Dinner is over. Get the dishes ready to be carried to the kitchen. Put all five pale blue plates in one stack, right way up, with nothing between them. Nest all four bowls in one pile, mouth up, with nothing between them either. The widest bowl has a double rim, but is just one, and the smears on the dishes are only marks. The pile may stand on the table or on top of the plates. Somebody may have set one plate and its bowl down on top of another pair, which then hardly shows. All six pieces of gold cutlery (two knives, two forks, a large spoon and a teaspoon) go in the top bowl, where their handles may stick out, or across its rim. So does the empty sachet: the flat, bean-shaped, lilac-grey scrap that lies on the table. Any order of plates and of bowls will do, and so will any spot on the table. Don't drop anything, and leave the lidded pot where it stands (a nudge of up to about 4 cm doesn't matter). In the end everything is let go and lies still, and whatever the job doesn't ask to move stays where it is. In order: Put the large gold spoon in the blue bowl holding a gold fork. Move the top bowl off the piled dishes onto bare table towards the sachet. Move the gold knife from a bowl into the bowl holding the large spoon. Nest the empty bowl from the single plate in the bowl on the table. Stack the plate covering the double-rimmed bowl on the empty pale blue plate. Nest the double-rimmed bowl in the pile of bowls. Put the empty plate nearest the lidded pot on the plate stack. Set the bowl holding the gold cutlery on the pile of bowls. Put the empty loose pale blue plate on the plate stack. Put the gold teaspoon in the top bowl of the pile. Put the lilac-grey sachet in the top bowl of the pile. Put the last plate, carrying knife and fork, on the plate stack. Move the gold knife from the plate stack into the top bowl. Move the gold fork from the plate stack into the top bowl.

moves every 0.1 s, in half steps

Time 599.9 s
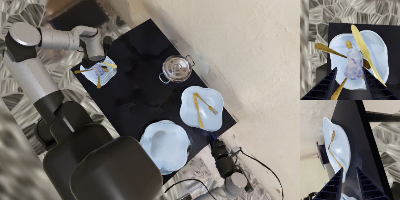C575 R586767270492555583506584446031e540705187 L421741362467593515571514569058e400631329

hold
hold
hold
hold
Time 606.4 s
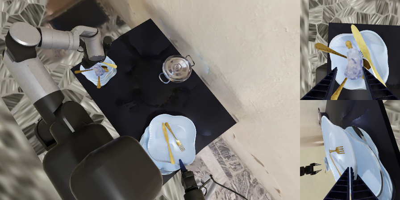C575 R540753235485552584510586449005e497706148 L421741362467593515571514569058e400631329

R477504478
R475500476
R474504472
R485502484
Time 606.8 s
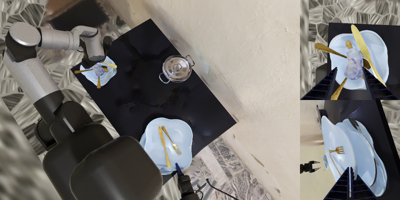C575 R535754231484552584510586449005e493703145 L421741362467593515571514569058e400631329

R486504488
R489504488
R488506487e492488486
R489504488e495488486
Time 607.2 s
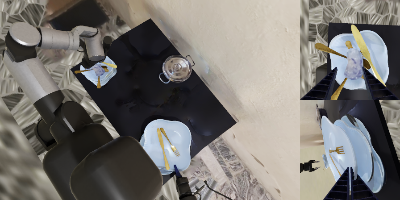C575 R533754229485551584510586450005e491702143 L421741362467593515571514569058e400631329

R488506490
R490504493
R490504493
R489504491
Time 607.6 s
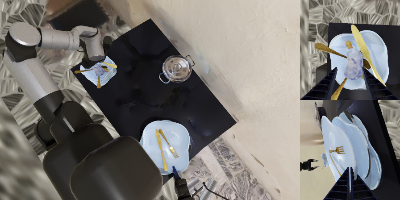C575 R531755227485552584510586449005e490701142 L421741362467593515571514569058e400631329

R492504494
R497502497
hold
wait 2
R499506499
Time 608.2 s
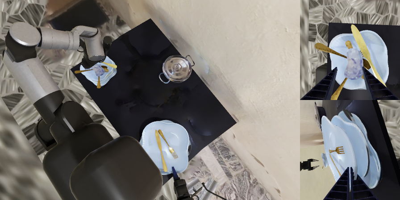C575 R531756226485552584510586449005e489701142 L421741362467593515571514569058e400631329

R499510499
R499512499
R499512501
R499512501
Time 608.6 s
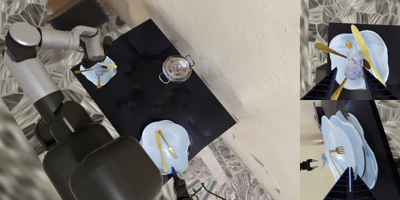C575 R531758226485552584510586449005e489701143 L421741362467593515571514569058e400631329

R499512501
R499512499
R500510500e505496493
R499508501e506494492
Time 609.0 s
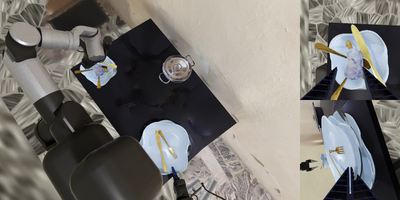C575 R531760226485552584510586449005e490701143 L421741362467593515571514569058e400631329

R497508500
R497508500
R499508501
R499510501
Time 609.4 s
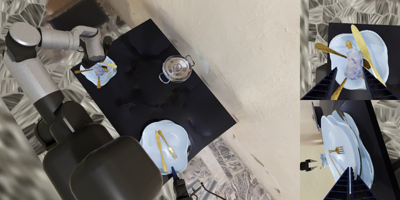C575 R531761226485551584510586450005e490701142 L421741362467593515571514569058e400631329

R499510501
R497510500
R499512499
R500500500
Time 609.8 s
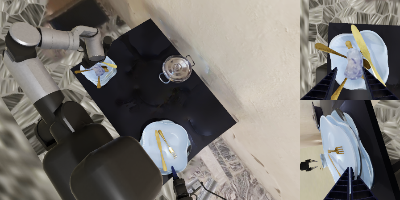C575 R531762226485551585510586450005e491701143 L421741362467593515571514569058e400631329

R500500500500500500496
hold
hold
R500496503500500500514
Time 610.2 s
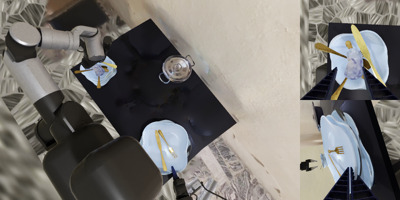C575 R531761227485550585510586450006e491701143 L421741362467593515571514569058e400631329

R498490507500500500514
R498496504489500497511
R499506501477500496500
R497506503475498493500
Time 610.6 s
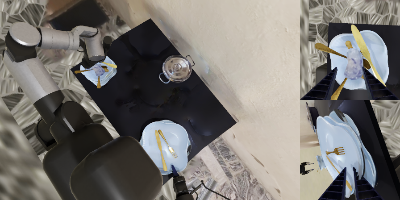C575 R531761228486559580510581442017e491701142 L421741362467593515571514569058e400631329

R496506501475498493500
R499500484486498497500
R501492469
R507492458
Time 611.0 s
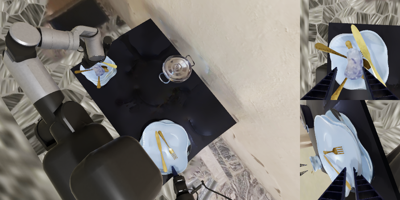C575 R531760225486565575512576436018e491699139 L421741362467593515571514569058e400631329

R507492461
R505496473
R505488468
R507478455
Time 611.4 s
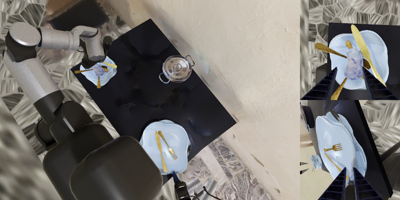C575 R532756218486565575512576436018e491696136 L421741362467593515571514569058e400631329

R507488466
R502498487
hold
R500502497
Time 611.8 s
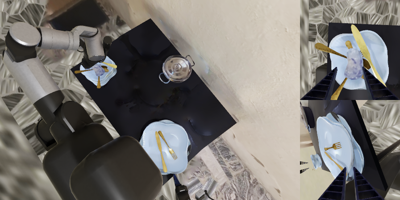C575 R533755216486565574512576436018e491694134 L421741362467593515571514569058e400631329

R500504497
R500504497
R500502497
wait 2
R512482483 L518498478499502499500
R524460470 L538494456494504497500
R532456464 L549496447493506495500
R531460463 L549500447493506495500
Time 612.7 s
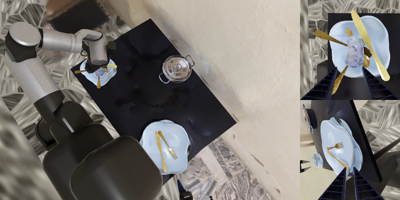C575 R537748210486565574513576436018e494691131 L428740354469594513573515567058e401632330

R533464462 L547502445492508497500
R536468459 L549502447493506495500
R521482475 L549504447493506495500
R507496493 L547504448492508497500
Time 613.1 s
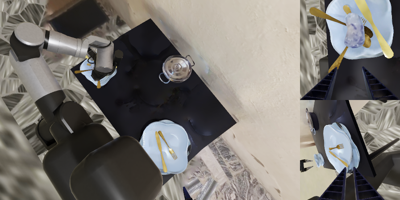C575 R542743204486566574513575435018e497688129 L437741343471595509576517562058e404635332

L547504448492506497500
L546504447493506495500
L546504447493506495500
L546504447493506495500
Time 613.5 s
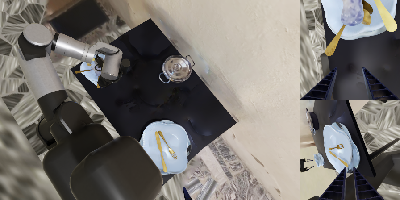C575 R542743204486566574513575435018e497688129 L447742332474597505579518559058e408640334

L547504448493506495468
L546504447492508497468
L546504447492508497482
L546504447493506495500
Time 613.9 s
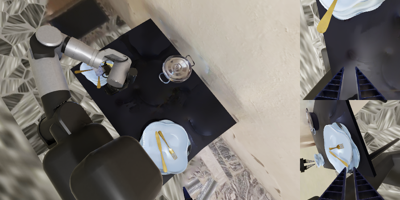C575 R542743204486566574512575435018e497688129 L456743321477597500582520554027e414647337

L546504447493506495500e528544507
L546504447493506495500e530546505
L543506444492506494500
L543506446493506495500
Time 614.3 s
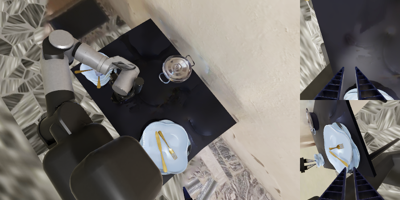C575 R542743204486566574512575435018e497688129 L466744309480598496585520550027e421656338

L544504448493506495500
L543506449492506497500
L543506449493506498500
L542506448493504498500
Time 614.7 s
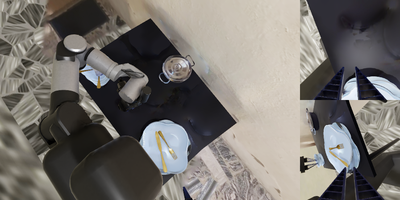C575 R542743204486566574512575435018e497688129 L475746298482598491587520545027e431663338

L542506448493504495500
L542506448493506495500
L542506448494506497500
L541506451494506497500
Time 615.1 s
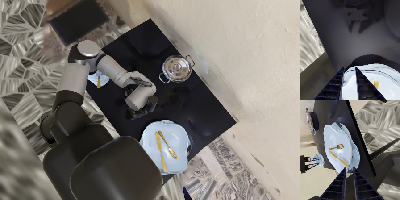C575 R542743204486566574512575435018e497688129 L484747287484598487589520540027e441669335

L542508448493506498500
L542508448493504498500
L543506449493504495500
L543506449493506495500
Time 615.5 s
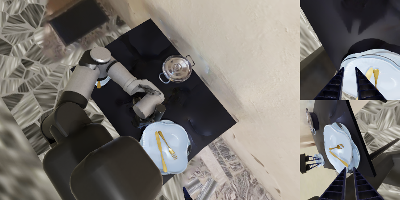C575 R542743204486566574512575435018e497688129 L493748275486597482591520535027e451675331

L542508448494506497500
L542508448494504497500
L542506448492504497500
L542506448492504497500
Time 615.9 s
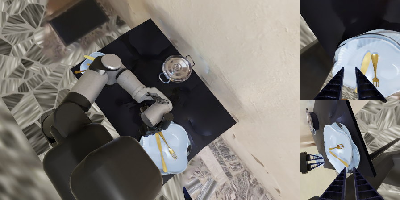C575 R542743204486566574512575435018e497688129 L501749264488597477593519531027e460679326

L543508446493506495500
L543508446493506495500
L525506471e521518475
L522506477497502500500e516518477
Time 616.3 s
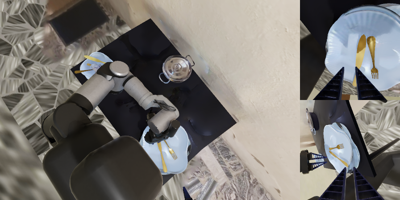C575 R542743204486566574512575435018e497688129 L508750255489596474595518527027e467682320

L525506468496502498500
L527504467496502498500
L515504484
L510506488499502499500
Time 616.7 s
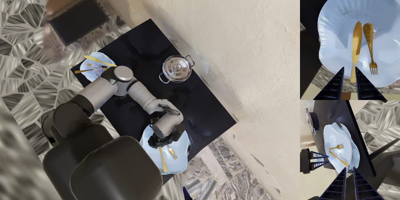C575 R542743204486566574512575435018e497688129 L513751250489595471595518525027e471684316

L510510485
L512508483499502499500
L510506488
L509506492499500499500
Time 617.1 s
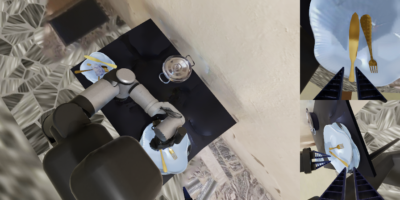C575 R542743204486566574512575435018e497688129 L515752247490595471596517524027e472685313

L507506493
L506506492497502500500
L505506490
L506506492
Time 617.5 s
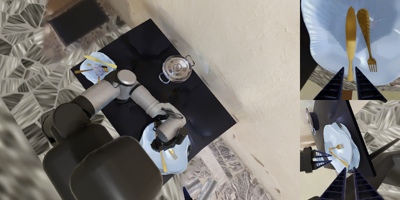C575 R542743204486566574512575435018e497688129 L516753245490595469596517523027e473685312

L503504494
hold
hold
hold
L499520499
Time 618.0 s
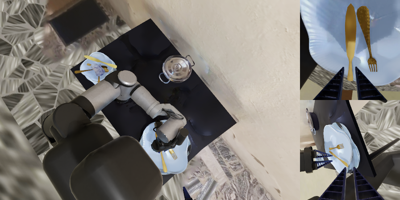C575 R542743204486566574512575435018e497688129 L517754245490595469596517523027e474686311

L497538497
L493538495
L494528497
L497514497500502500474
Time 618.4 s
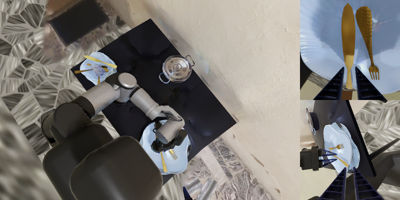C575 R542743204486566574512575435018e497688129 L516760244490595469596517522020e473688310

L497504500500502500474
L499500499500500500488
L500500500500500500491
L499500501500500500491
L499500501500500500491
L500488500
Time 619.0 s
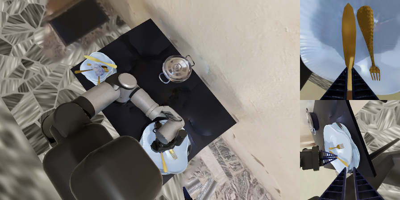C575 R542743204486566574512575435018e497688129 L516760244490595470596517522010e473688310

L500476500
L500454500
L501440501
L503460500
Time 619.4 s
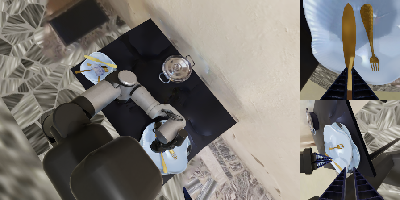C575 R542743204486566574512575435018e497688129 L516752244490595470596517522010e474685312

L503486500
hold
hold
L484490523499494501491
L467482544499490501491
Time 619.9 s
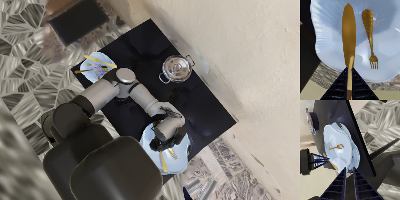C575 R542743204486566574512575435018e497688129 L514750247491595469595518525010e471684315

L460486554500488500491
L457488551500488500491
L458490552499488501491
L460490551499488501491
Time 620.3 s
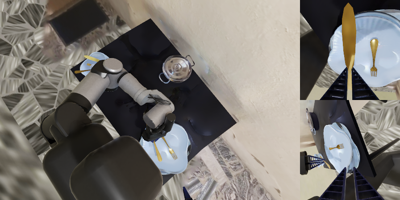C575 R542743204486566574512575435018e497688129 L505747259492595469593518533010e459682325

L460492551500488500491
L459492549499488499491
L458494552497488500491
L458494552499488501491
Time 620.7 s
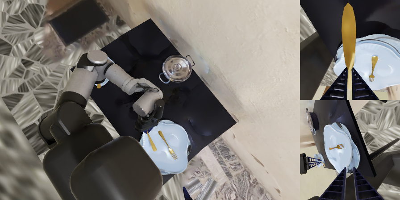C575 R542743204486566574512575435018e497688129 L496746270495594468589519541010e444678331

L458494552500486500491e429486517
L460494551500488500491e427484513
L458496552499488501491
L460496554499488501491
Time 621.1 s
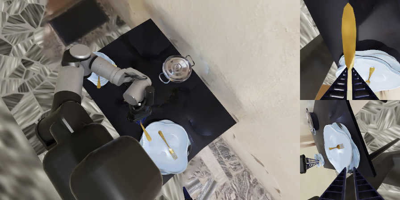C575 R542743204486566574512575435018e497688129 L488745282497594467585520549010e429673334

L458496555500486500491
L460496554500486500491
L458496552499488501491
L460496554499488501491
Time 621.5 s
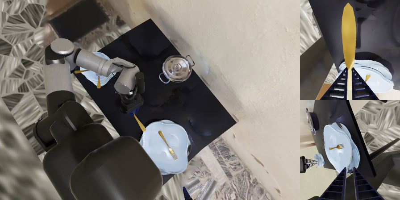C575 R542743204486566574512575435018e497688129 L479744293500594466580520556010e416664335

L460498559501486501491
L458498558501486501491
L458498555500486500491
L460498557500486500491
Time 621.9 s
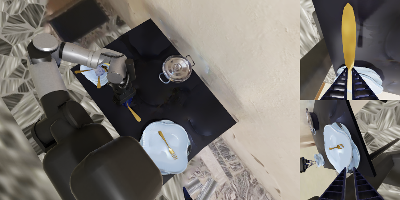C575 R542743204486566574512575435018e497688129 L470743304503594466575520563010e406653334

L458498558500486503491
L460498559500486503491
L458498561501486501491
L458498561501486501491
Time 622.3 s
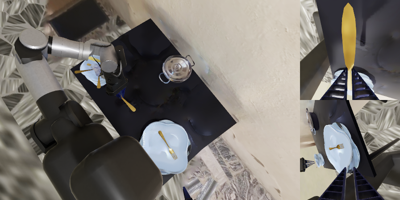C575 R542743204486566574512575435018e497688129 L462742316505594466568521570010e401644332

L457498559501486501491
L457498559501486501491
L457500559501486501491
L458500561501486501491
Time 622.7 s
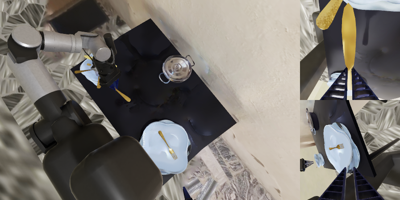C575 R542743204486566574512575435018e497688129 L454742327508594467562521576010e399637330

L455502561500486503491
L454502559500486503491
L453504558500486503491
L453504558501486501491
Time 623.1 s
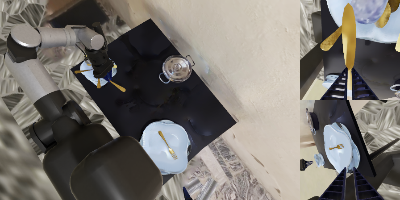C575 R542743204486566574512575435018e497688129 L445742339510594467555522581010e399635329

L454504559501486501491
L451504559500486503491
L455506558499486501491
L454508556500486503491
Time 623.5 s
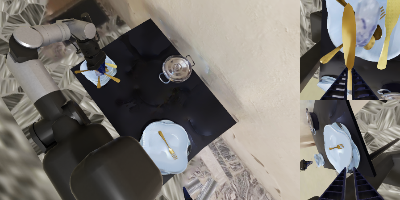C575 R542743204486566574512575435018e497688129 L436743351512594468547523585010e398638329

L475506534501490501491
L479506530500492500491e494528500
L476506533500492500491e494538500
L473506536500490500491
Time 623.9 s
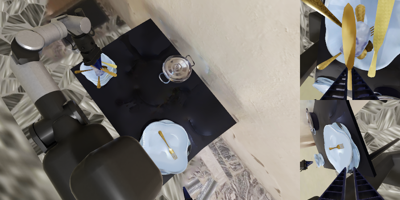C575 R542743204486566574512575435018e497688129 L430744357513594469541523588010e397644330

L486504521
L489506518
L488506519500498500491
L488506519501494501491
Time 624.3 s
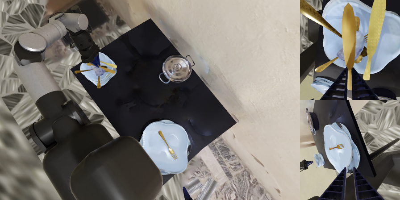C575 R542743204486566574512575435018e497688129 L428745361514594469539523589010e398648330

L490506515
L490506512
L491506511500498500491
L491504511
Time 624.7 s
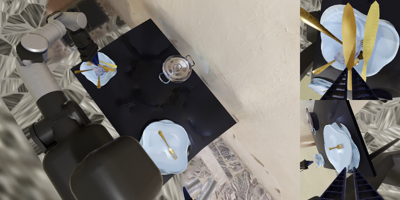C575 R542743204486566574512575435018e497688129 L426746364515594470537523590010e398651330

L491504511500496500491
L494504505
L496502501
hold
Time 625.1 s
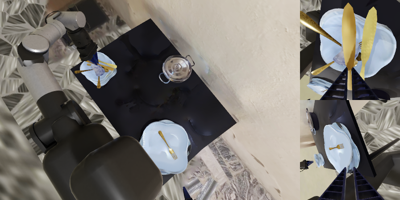C575 R542743204486566574512575435018e497688129 L425746365515594470536523591010e399652331

hold
L499510499
L497516500499500499491
L499520501499500496491
L500518503
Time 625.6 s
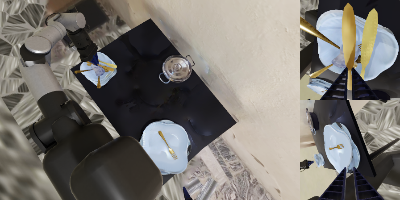C575 R542743204486566574512575435018e497688129 L425749365517594470536523590010e399655331

L500518500497500497491
L500518500
L499512501499500499514
L499504501500500500509
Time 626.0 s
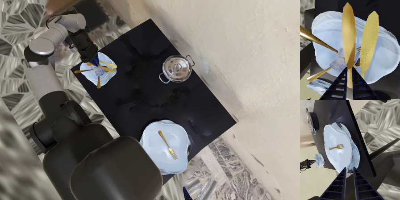C575 R542743204486566574512575435018e497688129 L425752365518593468537523590016e401658331

L500500500500500500506
hold
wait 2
L501460499
L504420496500502500500
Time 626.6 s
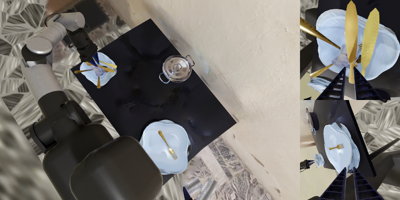C575 R542743204486566574512575435018e497688129 L425746365518593468537523590019e400654331

L523440478503506500500
L540478452503510500500
L546498438500512500500
L546500441501510501500
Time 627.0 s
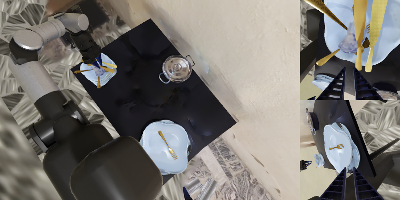C575 R542743204486566574512575435018e497688129 L433741357516594470541521589019e397641329

L547500442503510500500
L547500442501510499500
L546502444500510500500
L547502445501510501500
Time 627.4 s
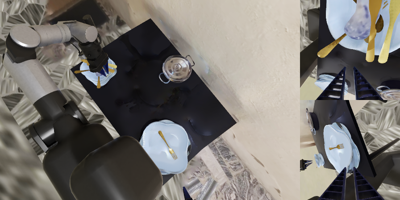C575 R542743204486566574512575435018e497688129 L442741345514595470547520586019e398635329

L552500447504510499500
L552500447503512497500
L550502445501512499500
L554502447501510499500
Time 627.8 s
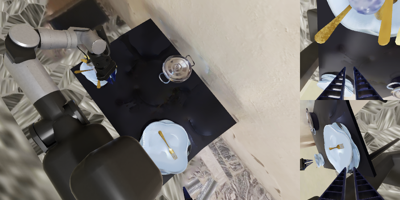C575 R542743204486566574512575435018e497688129 L452742335511595472552519583019e398635329

L554502447503510497505
L553502445503510497505
L553502443501510499500
L552502444501512499500
